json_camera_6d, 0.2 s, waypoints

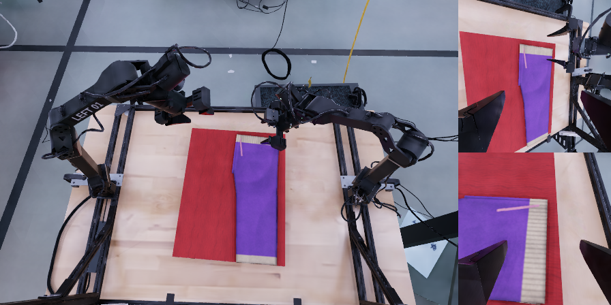R 125 -72 997, -61 28 74, 7 -91 41, 78. L -82 -102 774, 57 22 79, 82 -20 -54, 79. Camera 1020, -1 -40 -92
{"right": {"position": [0.125, -0.072, 0.997], "rotation": [-0.789, -0.299, -0.536, 0.068, -0.911, 0.407], "gripper": 0.078}, "left": {"position": [-0.082, -0.102, 0.774], "rotation": [-0.039, -0.957, 0.288, 0.819, -0.196, -0.539], "gripper": 0.079}}

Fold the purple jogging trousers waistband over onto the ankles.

{"right": {"position": [0.125, -0.073, 1.000], "rotation": [-0.792, -0.307, -0.527, 0.075, -0.906, 0.416], "gripper": 0.080}, "left": {"position": [-0.082, -0.102, 0.774], "rotation": [-0.039, -0.957, 0.289, 0.820, -0.196, -0.538], "gripper": 0.080}}
